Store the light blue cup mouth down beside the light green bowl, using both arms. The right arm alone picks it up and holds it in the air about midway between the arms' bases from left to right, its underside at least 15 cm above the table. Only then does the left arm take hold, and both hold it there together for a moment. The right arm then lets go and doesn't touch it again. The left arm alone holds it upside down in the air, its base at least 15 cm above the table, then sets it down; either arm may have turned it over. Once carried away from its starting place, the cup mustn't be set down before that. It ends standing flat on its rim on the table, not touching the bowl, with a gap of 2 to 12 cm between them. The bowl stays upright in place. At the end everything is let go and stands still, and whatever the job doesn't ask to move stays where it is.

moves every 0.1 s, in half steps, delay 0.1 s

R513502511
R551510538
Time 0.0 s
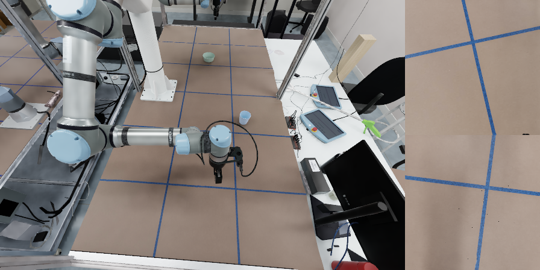C555 R516699333502600498506498400087 L534690739507600496473498404087

R607522588502504500500
R667538650502506500500
R647534636502506500500
R678546697504508500500
R633536655504506500500
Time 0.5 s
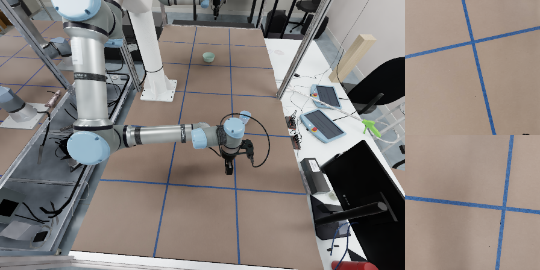C555 R534702349502600499504499400087 L534690739507600496473498404087

R659546723506508499500
R620536677504506500500
R640548751508508501500
R606536699506506501500
R616546770510508501500
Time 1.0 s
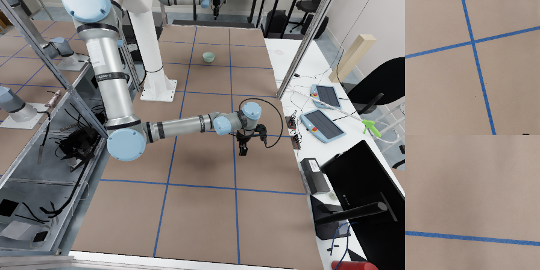C555 R555709379502600502500502400087 L534690739507600496473498404087

R585534711508506501500
R586540768510508503500
R561530706508506501500
R557532745508508503500
R547528746510508503500
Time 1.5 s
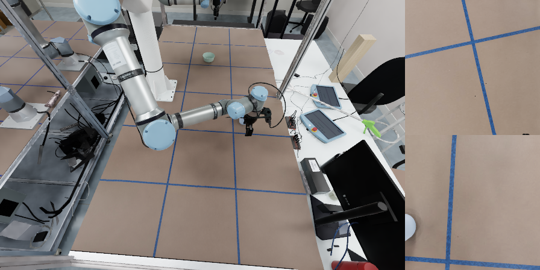C555 R568714414502600506496506400087 L534690739507600496473498404087

R536524717508506503500
R523516660506504503500
R512510601
R506506554
R503504526
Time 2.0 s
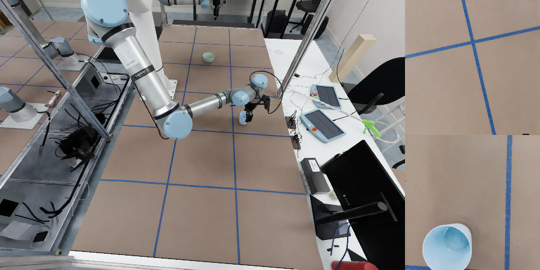C555 R572717440501600510494510401087 L534690739507600496473498404087

R501502512
R501502506
hold
hold
R500500496
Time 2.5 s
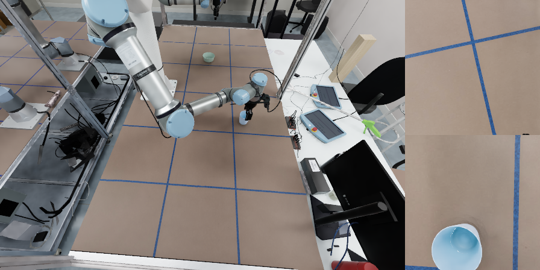C555 R572717442500599510494510401087 L534690739507600496473498404087

R500500496
R500500496
R500500496
R500500496
R500500496
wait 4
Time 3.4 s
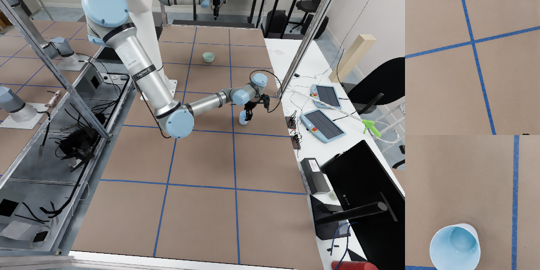C555 R572717441500600510494510401087 L534690739507600496473498404087

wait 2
R504506504500500500490
R509514507500500500490
R511524509500500500479
R513534509500502500479
R511540511500500500477
R511544511500500500479
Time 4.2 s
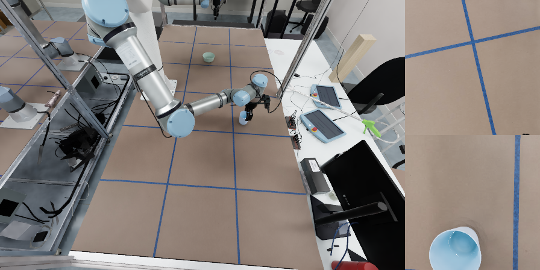C555 R573719442501599510493510401069 L534690739507600496473498404087

R509544509500500500477
R507546509500500500479
R505546509500500500477
R503546508500500500480
R503546508500500500488
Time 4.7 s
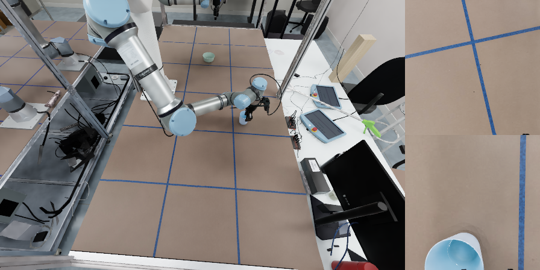C555 R575725443501599510494510401045 L534690739507600496473498404087

R501546508500502500491
R501538506
R499536506
R499534506
R499528506
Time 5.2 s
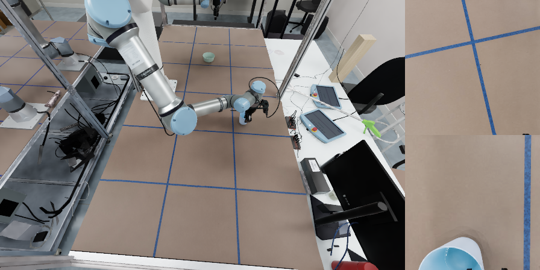C555 R575731443502599510493511401036 L534690739507600496473498404087

R498524504500500502463
R498518504500500502463
R498514504500500502463
R498510504
R498508504500500500476
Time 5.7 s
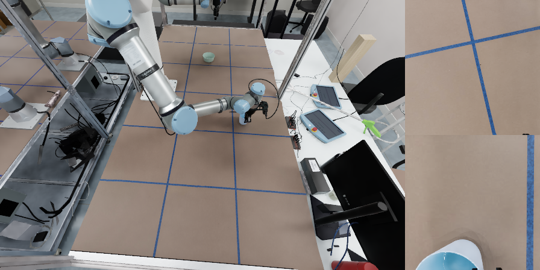C555 R575733444501599511493511401009 L534690739507600496473498404087

R498506502500500500491
R496506502498500500493
R496506500498500500494
R496500500498500500494
R496492500
R496482500
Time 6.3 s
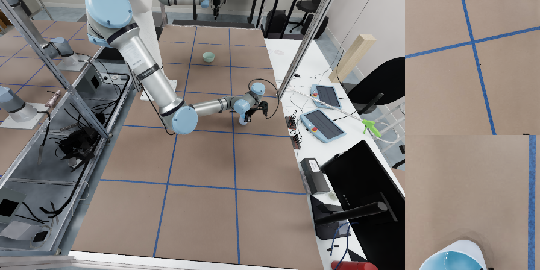C555 R575733444502599510493511401006 L534690739507600496473498404087

R496470500
R498462500
R500454500
R500464500
R500474500
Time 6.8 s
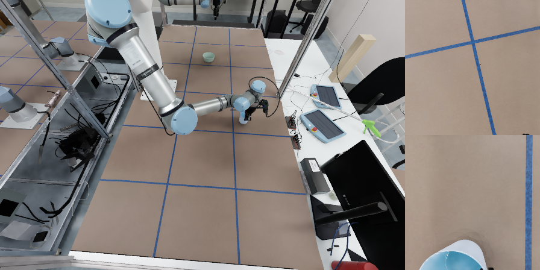C555 R575729444501600510493510401006 L534690739507600496473498404087

R500484500
R500490500
R500494500
hold
hold
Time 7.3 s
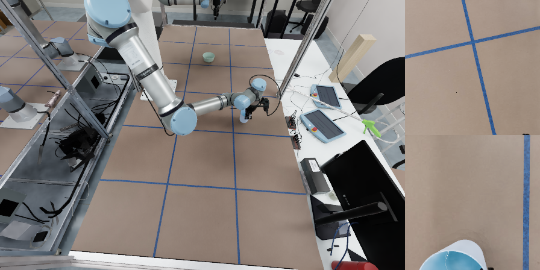C555 R575726444501599510493510401006 L534690739507600496473498404087

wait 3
R500502504500498500494
R504502516501492494494
R508504533503484488494
R513502557505472477494
R514500583508460467494
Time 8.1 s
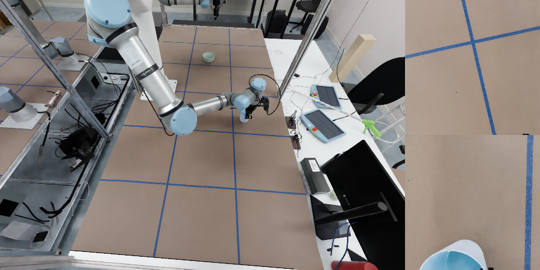C555 R576727446504599511497511401006 L534690739507600496473498404087

R515492611511450456494
R514482637514442448494
R511468662519438439494
R504450685524434431494
R492430702529432424494
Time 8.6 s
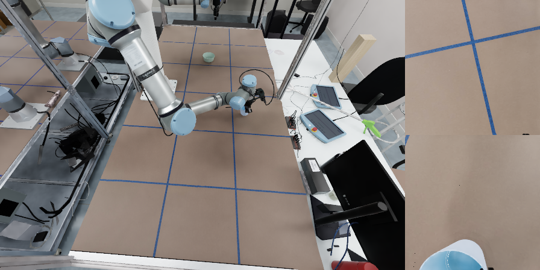C555 R578724465524594522528515405006 L534690739507600496473498404087

R475408714535434419494
R457384718538436415494
R437362717544440414494
R445386664536456433494
R429372653541460435494
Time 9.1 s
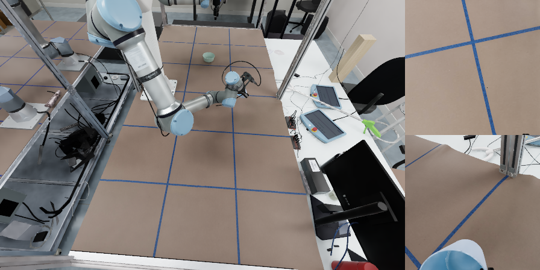C555 R574709496549572550563511423006 L534690739507600496473498404087

R416358639545464434494
R399336635550466432494
R386320622556468431494
R377314603559474435494
R374318577559478441494
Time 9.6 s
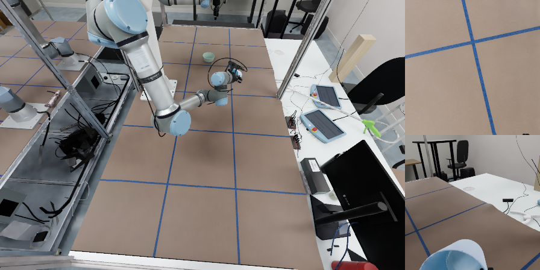C555 R561686516556538574579503438006 L534690739507600496473498404087

R380330554558484447494
R389348533555488455494
R403370515548492464494
R422396505539494471494
R444426501528496481494
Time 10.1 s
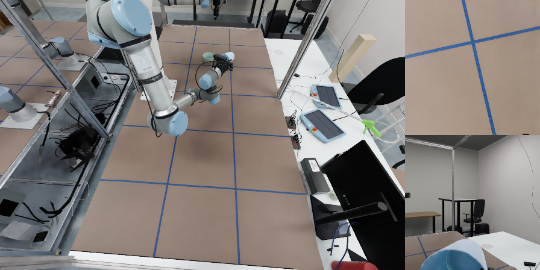C555 R544663523555501583583499445006 L534690739507600496473498404087

R464452498519498488494
R478472499511498493494
R488486499506498497494
R492492501
R496496502
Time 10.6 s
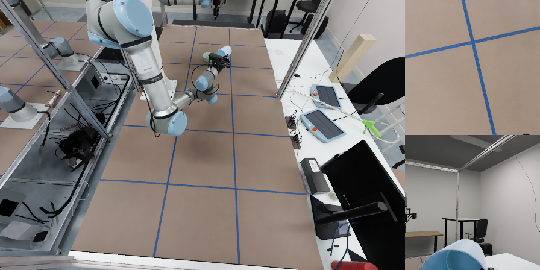C555 R540657522554492584584499445006 L534690739507600496473498404087

R496498502
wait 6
L505502489498502500500
L519506457490506503500
L541510407481512508500
L564516341468518516500
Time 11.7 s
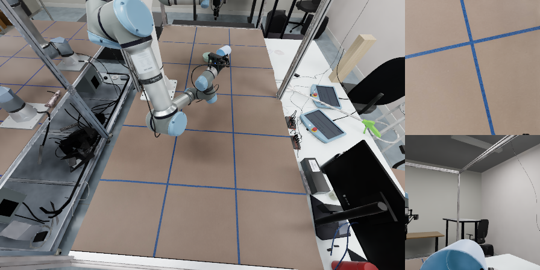C555 R540657522554492584584499446006 L536690737506600494472496404087

L584516271456526521500
L569514303462522519500
L573510250452526524500
L573502193443530529500
L556500244453524526500
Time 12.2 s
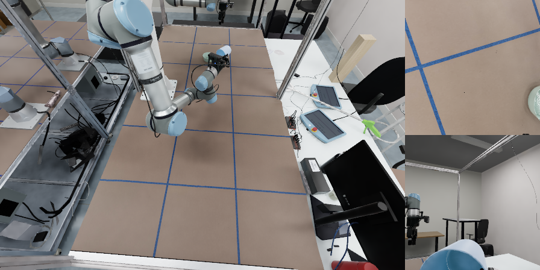C555 R540657522554492584584499446006 L547693705494596473463472412087

L555488181443528531500
L536488260458520523500
L532474192447522530500
L521476264461516525500
L514460190447520532500
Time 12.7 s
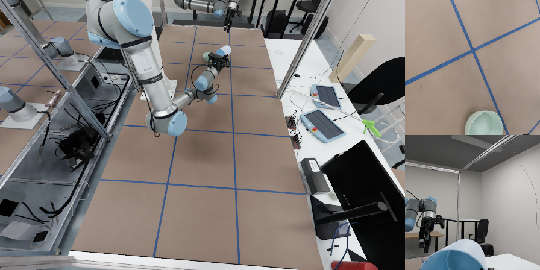C555 R540657522554492584584499446006 L554691662476584451458445428087

L508466259459516527500
L499446188448520534500
L496454259459514527500
L484432194448516534500
L484444264461512527500
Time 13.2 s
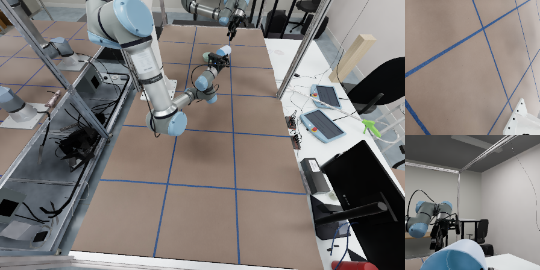C555 R540657522554492584584499446006 L554684622459565436463424447087

L474422207452514536500
L478438277463510527500
L466416230456510535500
L472434296467508526500
L462416259460508533500
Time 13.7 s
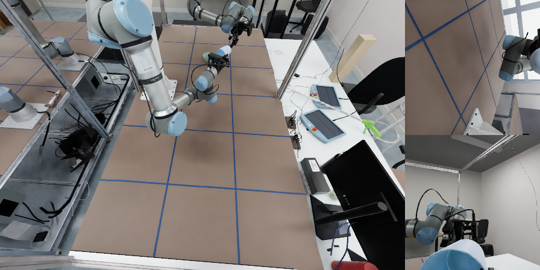C555 R540657522554492584584499446006 L551674583446541426474409468087

L454404244458508535500
L462420293465506528500
L460416295465504530500
L463424323471504526500
L469436359476502521500
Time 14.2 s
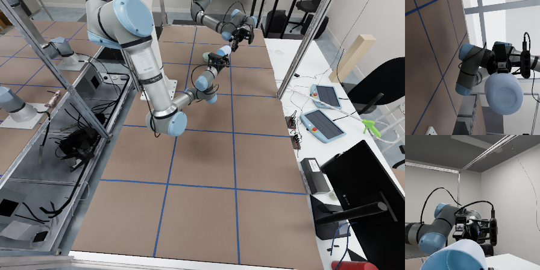C555 R540657522554492584584499446006 L545662551439518423488402486087

L478454400484502516500
L487472439489502509500
L492486467495500505500
L496494484
L497496492
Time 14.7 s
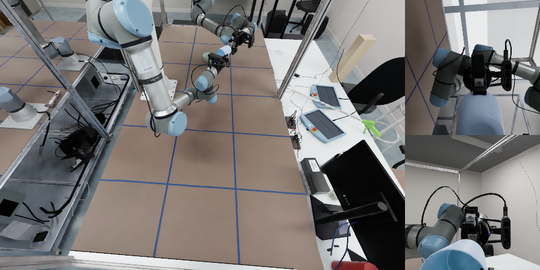C555 R540657522554492584584499446006 L542656539438509422494400493087

L498498496
L498498496
hold
hold
hold
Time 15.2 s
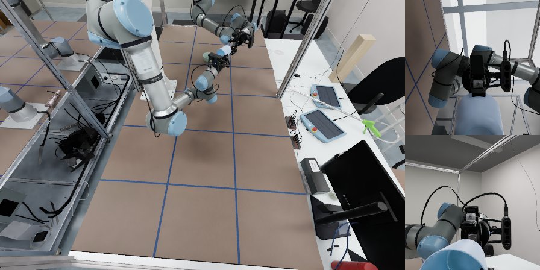C555 R540657522554492584584499446006 L542656538438509422494400493087

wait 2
L498500496
L493500491
L491500489
L488502487
L488502487
L488502487
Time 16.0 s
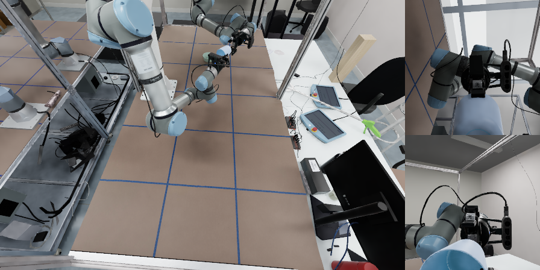C555 R540657522554492584584499446006 L541656537438509422494400494087

L488502487
L488502487
L488502487
L491502489
L491502491
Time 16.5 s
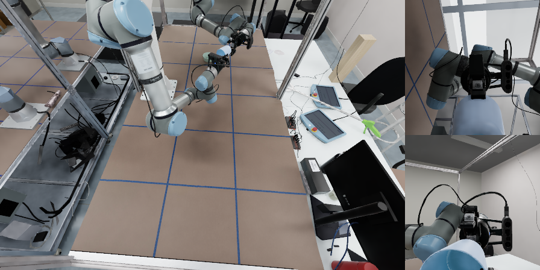C555 R540657522554492584584499446006 L539656535438509422494400494087

L493502491
L493502493
L493500493
L493500495
L495500495
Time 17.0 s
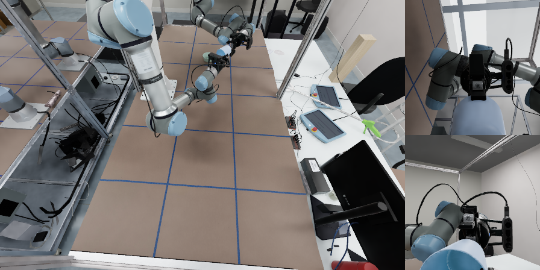C555 R540657522554492584584499446006 L538656534438509422494400494087

L495502495
L495502495
L495502493
L493502493
L493502493
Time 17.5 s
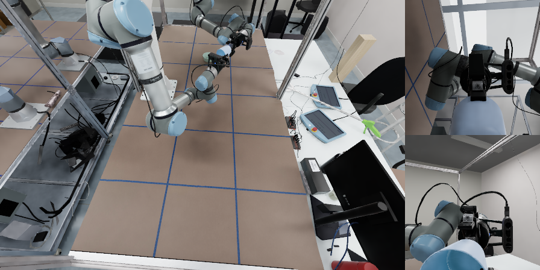C555 R540657522554492584584499446006 L537656533438509422494400494087

L495502495
L496500496500502500460
L498500496500502500460
L498500498500500500460
hold
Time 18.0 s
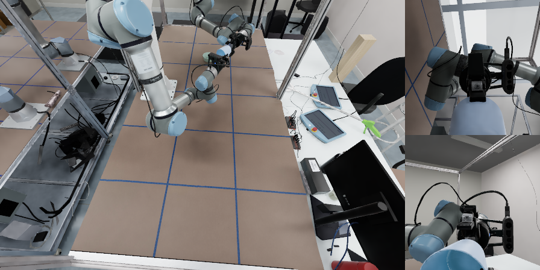C555 R540657522554492584584499446006 L537656532438509422494400494074

L500502500500500502460
R500504502 L500498498500500502460
L498498498500500502460
L498498498500500500460
hold
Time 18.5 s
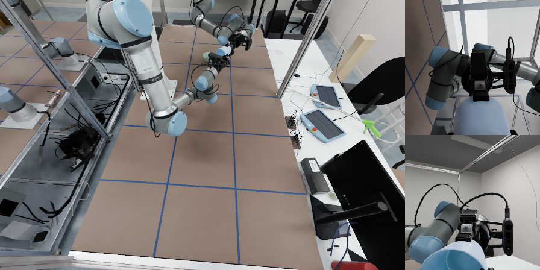C555 R540657522554491584584499446006 L537657532438509422495400493064

hold
hold
hold
hold
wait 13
R498504502500500500534
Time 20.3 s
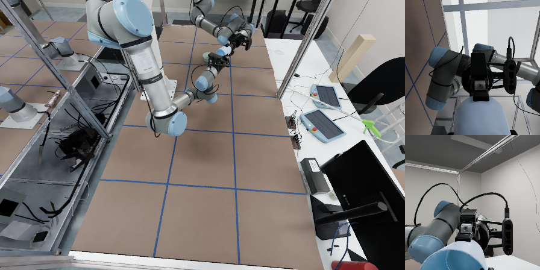C555 R540657522554491584584499446006 L537657532438509422494400493064

R498504500500500500534
R496504496500500500534
R493504493500500500534
R488504485500500500523
R483504478500500500508
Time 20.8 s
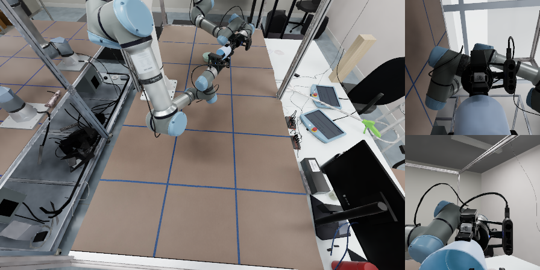C555 R540657522554491584584499446039 L537657532438509422494400493064

R479502472
R476500469
R474500467
R474498467
R479498474
